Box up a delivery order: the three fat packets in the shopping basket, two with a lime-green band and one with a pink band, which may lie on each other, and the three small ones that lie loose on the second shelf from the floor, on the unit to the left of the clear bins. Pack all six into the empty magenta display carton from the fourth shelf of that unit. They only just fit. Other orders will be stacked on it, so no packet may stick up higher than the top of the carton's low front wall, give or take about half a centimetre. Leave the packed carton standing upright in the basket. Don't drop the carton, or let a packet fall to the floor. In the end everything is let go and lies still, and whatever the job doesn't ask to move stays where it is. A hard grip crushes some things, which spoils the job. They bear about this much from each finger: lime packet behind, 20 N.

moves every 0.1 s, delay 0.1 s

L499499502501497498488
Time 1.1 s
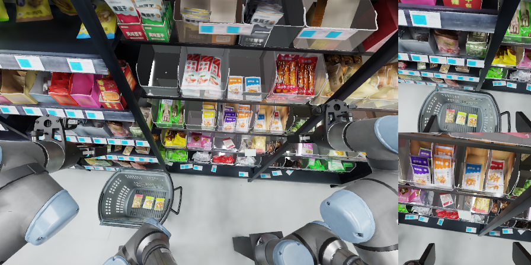C560 R598638320498588547600498508088 L415635303496587548600500509088

L497499504501494495488
L494497509503485489488
L490496513504477483490
L486493519506467475494
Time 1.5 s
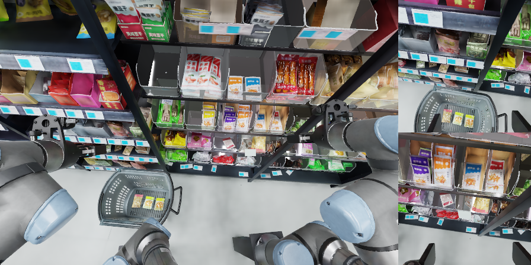C560 R598638320498588547600498508088 L415635304497587549599494516075

L482491524507459470500
L480490527508453466500
L478489529509450463500
L477489530509448462500
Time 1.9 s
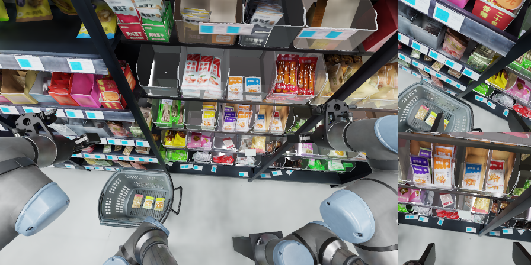C560 R598638320498588547600498508088 L410634310501584554583469547075

L477489531510448461500
L477489532509448460500
L477489534509448459500
L478490536508449458500
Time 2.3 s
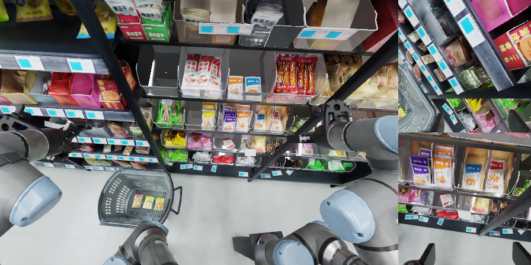C560 R598638320498588547600498508088 L405631317502579561541443571075

L479491539507450456500
L480491542507452455500
L481491545506453453500
L482490549506455452500
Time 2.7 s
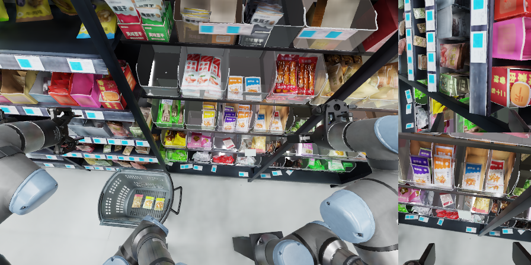C560 R598638320498588547600498508088 L400629327503574567487434574075

L483490551506456451500
L483490553506457450500
L484490554506457449500
L484490554506458449500
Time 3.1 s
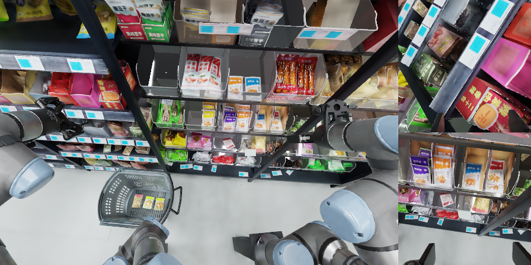C560 R598638320498588547600498508088 L395627339506568573436446555075

L484490554506458449500
L485491551506461453500
L486492547505464456500
L489493537504471465500
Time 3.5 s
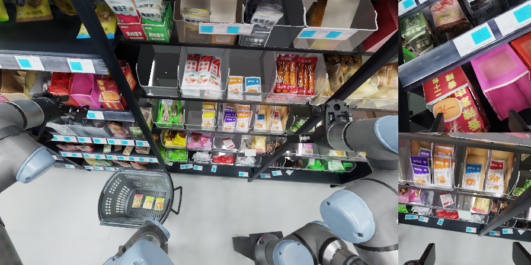C560 R598638320498588547600498508088 L391625352507562579406478525075

L491495529504478473500
L494496519503486483500
L496497511502492490500
L498498506501496495500
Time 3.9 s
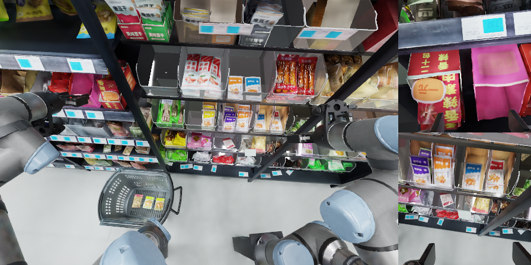C560 R598638320498588547600498508088 L389624358505558581400498508075

L499498503500498498500
L500498502
hold
hold
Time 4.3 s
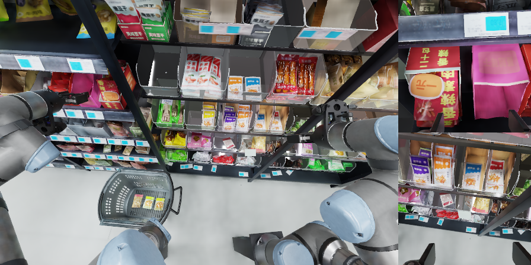C560 R598638320498588547600498508088 L389624359505558582400500506075

hold
hold
hold
hold
L500503503500500500460
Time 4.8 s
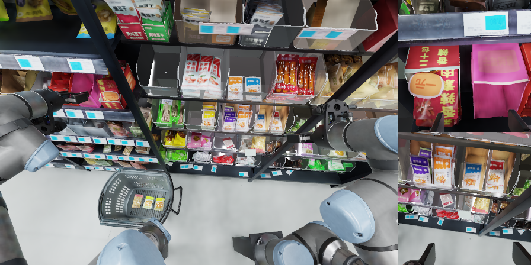C560 R598638320498588547600498508088 L389623359505558582400500506075

L499505507500500500460
L499507511500499500460
L499509514
L499510516501499500460
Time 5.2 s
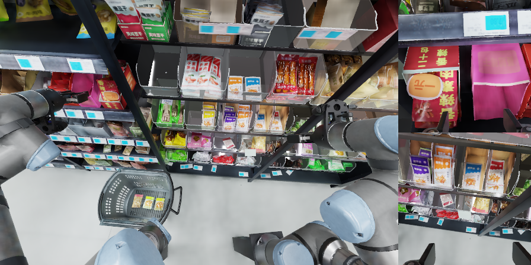C560 R598638320498588547600498508088 L389625361505558581400500506050

L499510517501499500464
L500511519501499500479
L500512519500499499479
L500516525500499499485
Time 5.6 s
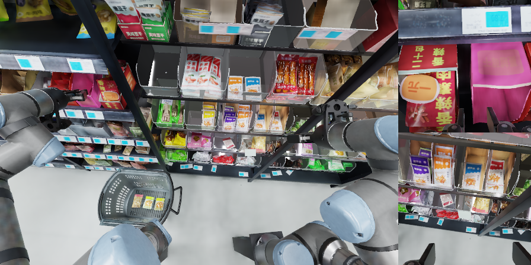C560 R598638320498588547600498508088 L389627365504557582400500505019

L501519530500499500495
L501522534
L501525537
L502523533
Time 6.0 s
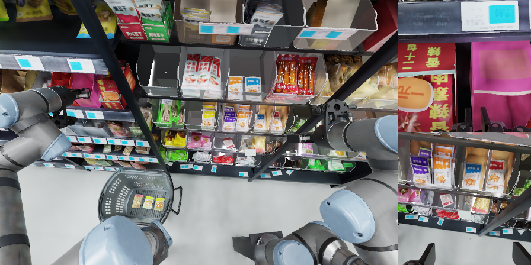C560 R598638320498588547600498508088 L389632372504558582400500504014

L502520529
L501514520500500500486
L501509513500500500486
L500505507500500500486
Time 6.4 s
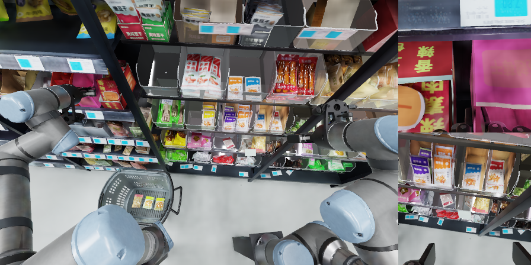C560 R598638320498588547600498508088 L389636378504558582400500504014

L500502503
L500501501500500500494
hold
hold
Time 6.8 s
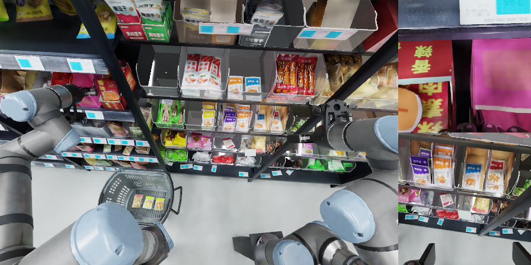C560 R598638320498588547600498508088 L389637379503558582400500504005

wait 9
L500494499
L500488498
L500485488
L499483478
L498484458
L497488441
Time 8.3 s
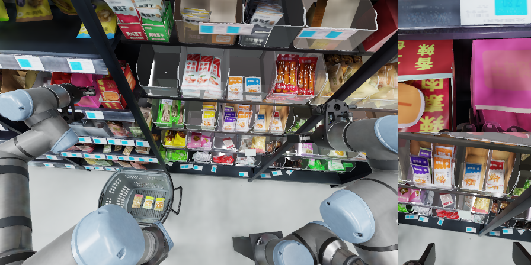C560 R598638320498588547600498508088 L389634376504558581400500504005

L497492424
L496494414
L496495407
L497495404
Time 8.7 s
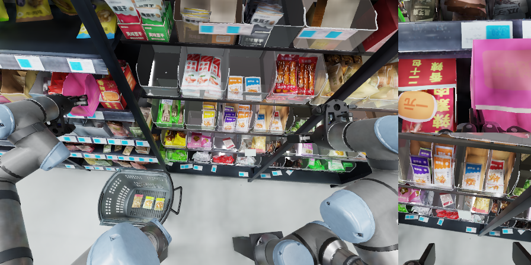C560 R598638320498588547600498508088 L388633357504558581400500504005

L498498403501501500496
L499501403
L503519414501506500496
L508536425501511500496
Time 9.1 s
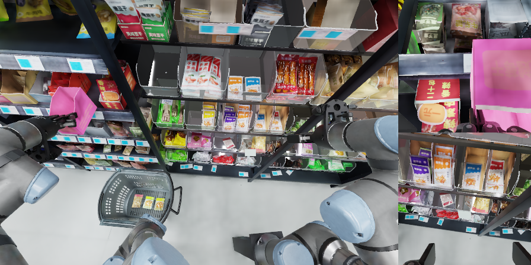C560 R598638320498588547600498508088 L387633333505558581400501505005

R496505499499497499460 L514559444501517500496
R491510498499494499460 L519577460502522500496
R479525494497485498460 L522590472502526500496
R467539491496477496490 L524599479502528500496
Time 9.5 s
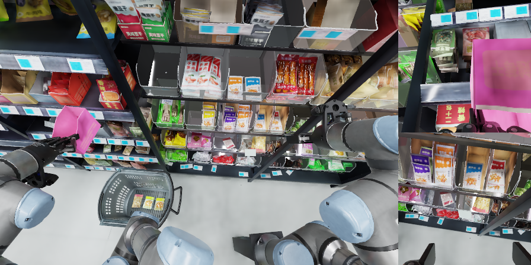C560 R597639320497589546599497511075 L390649320517558579402501520005

R453555487495467495460 L526605482502530500496
R443568485494459494472 L527608483501531500496
R436576482493454493485 L529609482501531500496
R432581481492451492485 L531609481501532500496
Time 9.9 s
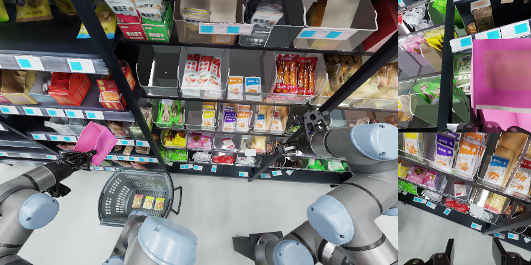C560 R586653317489591540592494539037 L396674316536558573410501544005

R430584480492449492495 L534609480501532500496
R429586479491449491500 L537608478501533500496
R428586479492448492500 L541606476501533500496
R428586479492447492500 L544605474501533500496
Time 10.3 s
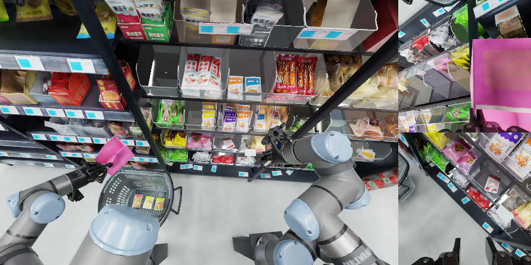C560 R569673312481594527567492574032 L404701311555557561425501566005

R428586479493446492500 L548603472501534500496
R428585480493445492500 L550601470501534500496
R427585481494444493500 L554599468501534500496
R427585481495443493500 L557597466501535501496
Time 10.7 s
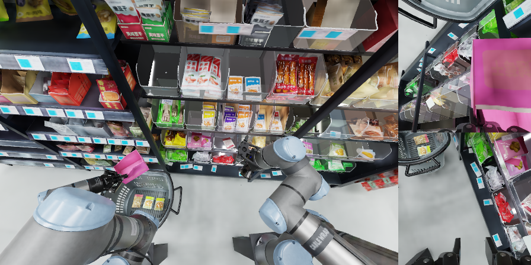C560 R551693308479597512527494596032 L416726305570557543446501584005

R426584482495441494500 L559595465501535501496
R426584483496439494500 L561594464501535501496
R425583484497437495500 L561591464500534500496
R425583485498436496500 L562590464500534500496
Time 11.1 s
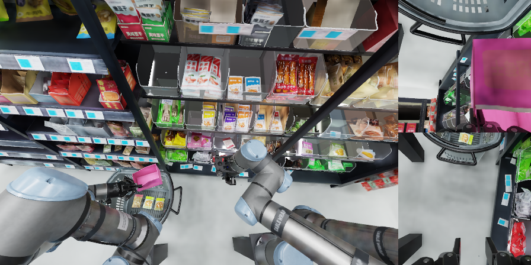C560 R533713304482598498478498597032 L430749296579557522473501596005

R423581487499434498500 L565584466500531500496
R423580488499433499500 L569579468500528500496
R423579489499432499500 L573564475501521500496
R423578489499432500500 L577550480501515500496
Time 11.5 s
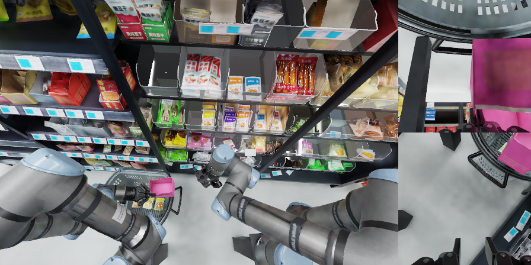C560 R515733301488599488430500571032 L447769289582557501498501600005

R428573490500436500500 L566534487501509500496
R433568491500441500500 L555522492501505500496
R447555493500453500500 L536513496
R459543495500463500500 L522507498
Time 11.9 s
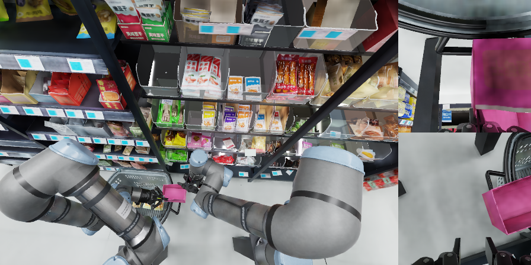C560 R498750298496599484404500526032 L462777285582557495506500600005

R474528497500476500500 L511504500
R484517498500486500500 L505502501
R492509499500492500500 L502501501
R496504500500496500500
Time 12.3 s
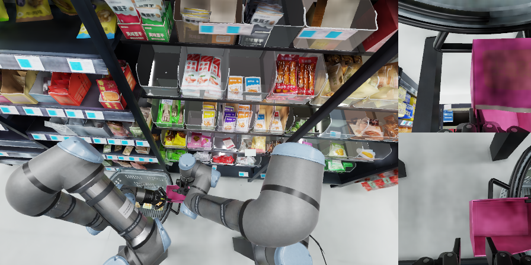C560 R492756297499599483400500507032 L465778285582557495506500600005

R498502500
hold
hold
hold
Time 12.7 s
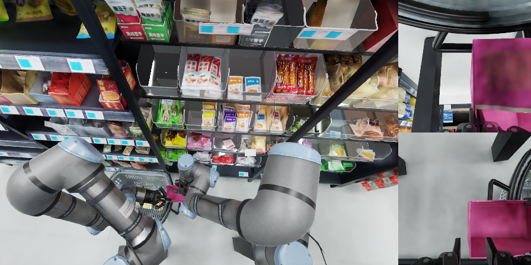C560 R491756297499599483400500505032 L465778285582557495506500600005

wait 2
R501506499
R501511499
R502525497
R503538495500501501500
R503546493
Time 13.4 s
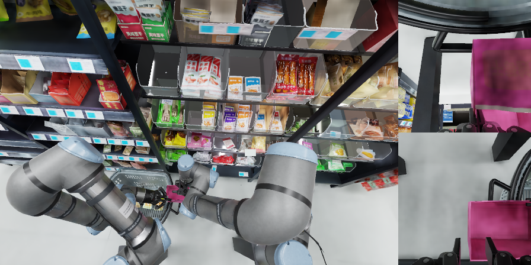C560 R491760297499599483400500505032 L465778285582557495506500600005

R502550492
R501544492
R501537493
R501525495500501500468
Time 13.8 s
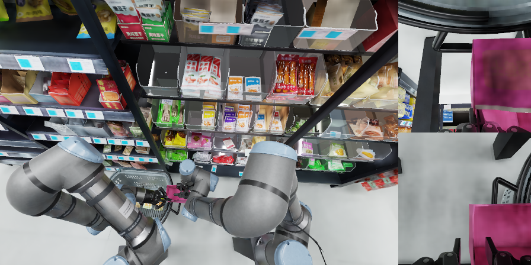C560 R491772295498599483400499506032 L465778285582557495506500600005

R501516496500501500468
R500508498500500500468
R500504499
R500502499500500500481
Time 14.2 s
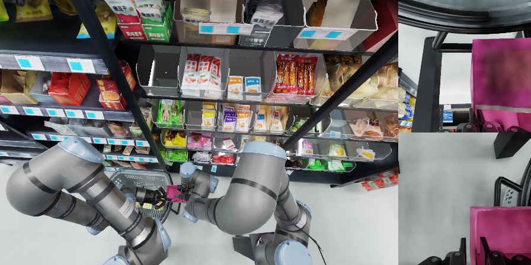C560 R491775295498599483400499506006 L465778285582557495506500600005

R502501500500500499495
R502501500
hold
hold
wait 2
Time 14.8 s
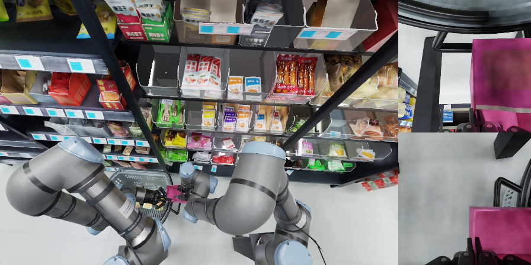C560 R491775294498599483400499506005 L465778285582557495506500600005

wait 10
L500500500500500501520
R502500500 L499500500499500501520
R502500500 L495495501499500501520
L491490501499500501520
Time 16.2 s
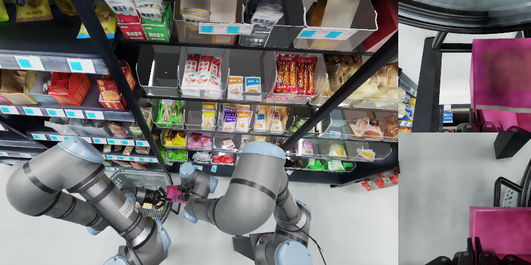C560 R492775295499599483400500506005 L465778285582557495506500600011

L481480502499498501540
L472472503499497501540
L466478507495491505540
L463485510492486509540
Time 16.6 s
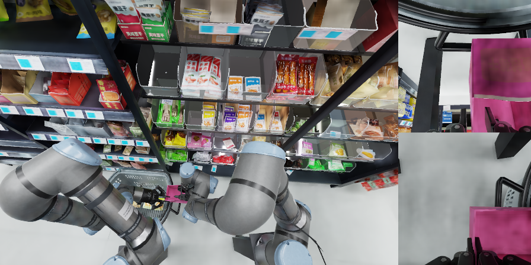C560 R492776294499599483400500506005 L460773286581558496504501600034

L461500515486477515540
L461511517482471520539
L456522522478463525524
L453529525475457529524
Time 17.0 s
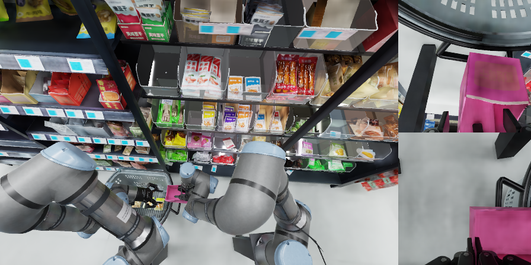C560 R492775294499599483400500506005 L450774290573569503484512598070

R500501500500500504496 L450536527472453532518
R501502500500500508496 L449541528471451533506
R501504501501500516496 L450553527471449534500
R503505500501500523496 L451564527471449535500
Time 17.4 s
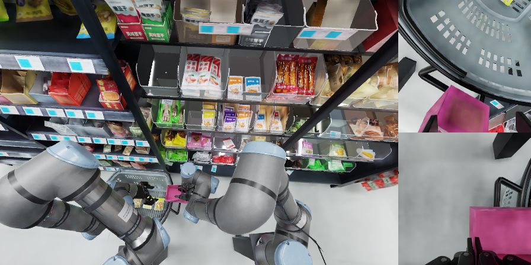C560 R492775295495598483400496506005 L438783296549587507444525579088

R503506500502499523496 L458579524473452533500
R504505500502499522496 L464591521475455531500
R503504500501499515496 L474601516479461527500
R503503500501499510496 L482607512482466524500
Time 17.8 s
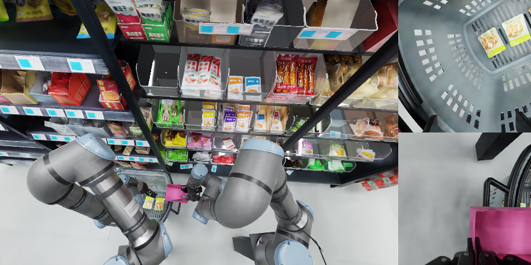C560 R492776295476596484403477506005 L427802302522598499413520545088

R502502499500500505496 L488611508484471521500
R501502499 L492613505485474519500
R501502499 L495614503487477516500
L496615501488480514500
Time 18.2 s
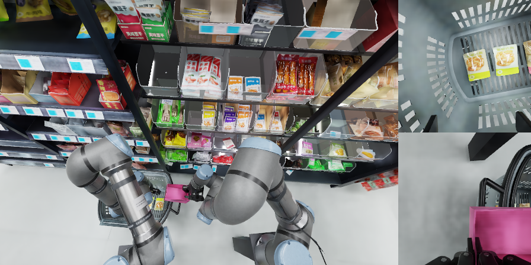C560 R492777295472595484404472506005 L424829304506599489403508521088

L498615500491485510500
L500615498494489507500
L501608498496493504500
L501600497498496502500
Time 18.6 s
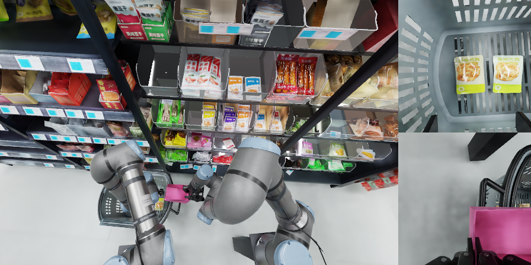C560 R493777295472595484404472506005 L423856305500599483400501509088

L502580497
L502562496
L502541496
L502525497
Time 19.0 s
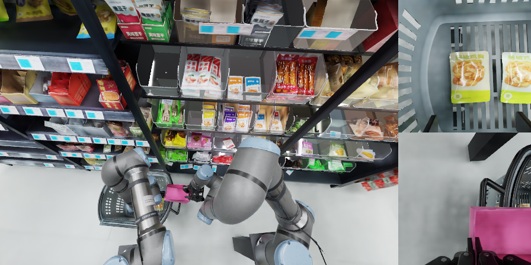C560 R493777294472595484404473506005 L423874305499598482400500507088

L501514497
L501507497
L501504498
L501502498
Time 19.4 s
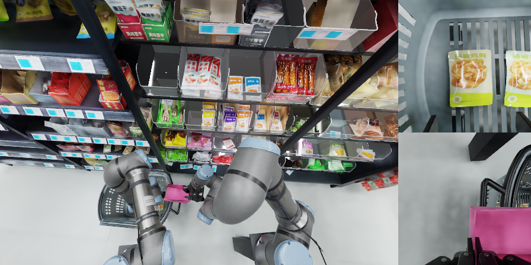C560 R493777294472595484404473506005 L423877305499598482400500507088

L501501498
L501501498
hold
hold
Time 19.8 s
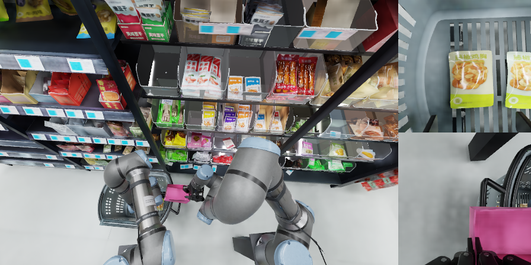C560 R493777295472595484404473506005 L423878304499598482400501507088

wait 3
L500504500
L500509499
L500522497
L499534496
L499542495500499501500
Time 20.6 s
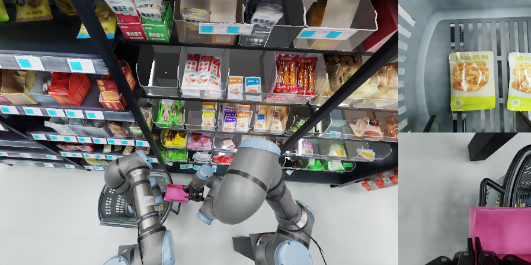C560 R493777295472595484404473506005 L424881303499598482400501507088

L499546495
L499544496
L500541498
L500534499
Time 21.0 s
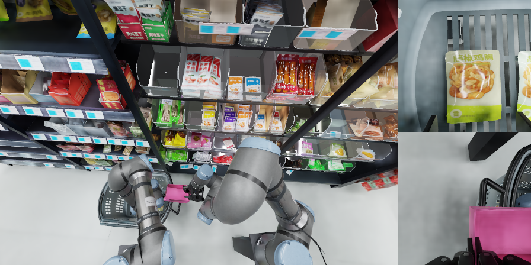C560 R493777295472595484404473506005 L423892302499598482400500506088

L500528500
L500519500
L500512500
L500506500500500500487
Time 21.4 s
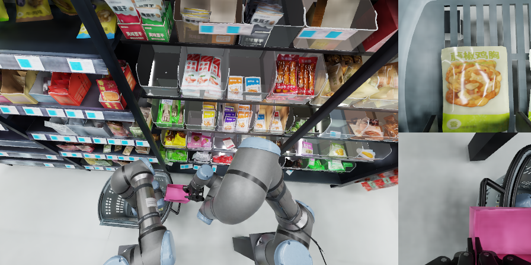C560 R493777295472595484404473506005 L423898302499598482400500506088

L500503500500500500487
L500501500500500500487
hold
L500499500500500500494
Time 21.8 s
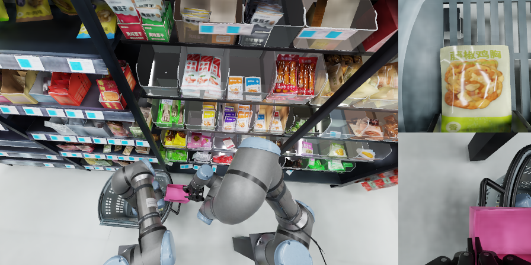C560 R493777295472595484404473506005 L423899302499598482400500506075

hold
hold
hold
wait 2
L499499502
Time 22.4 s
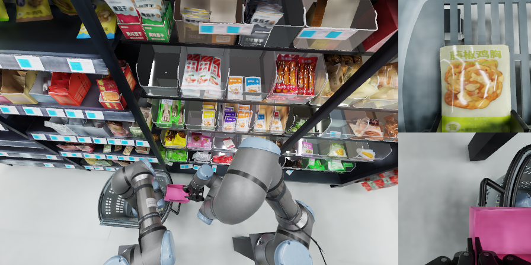C560 R493777295472595484404473506005 L423898302499598482400500506075

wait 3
L500492500
L500483500
L500475499
L500469499
L500475499
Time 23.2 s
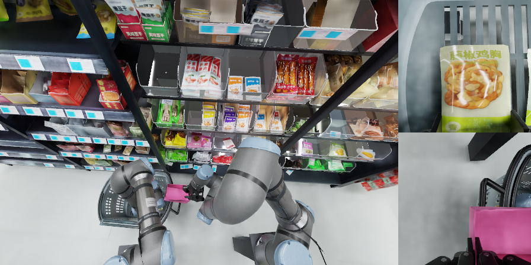C560 R493777295472595484404473506005 L423894302499598482400500506075

L500482499
L500490499
L500495499
hold
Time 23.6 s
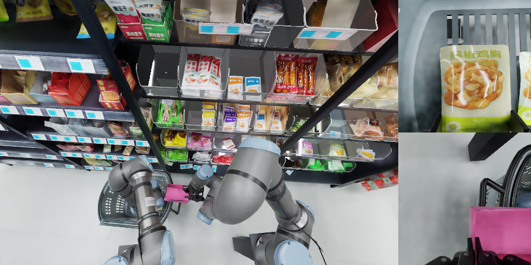C560 R493777295472595484404473506005 L423890302499598482400500506075

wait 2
L500502500
L500502500
L500502500
L500502500
